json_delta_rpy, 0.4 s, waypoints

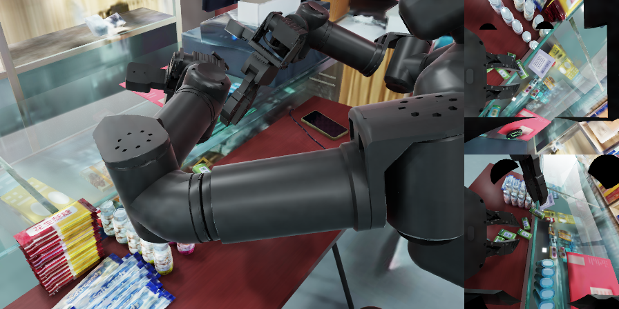R 527 -70 164, 30 43 -85, 17 -90 -39, 38. L 590 81 181, 50 -11 -86, 56 -71 42, 38. Camera -69 622 694, 53 -63 -57, -76 -65 0

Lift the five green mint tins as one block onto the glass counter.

{"right": {"position": {"x": -14.7, "y": -13.8, "z": 5.7}, "rotation": {"roll": -6.2, "pitch": 0.3, "yaw": -2.6}, "grip": 0.58}, "left": {"position": {"x": -12.5, "y": 9.6, "z": 2.5}, "rotation": {"roll": 9.7, "pitch": 3.2, "yaw": -22.2}, "grip": 0.52}}
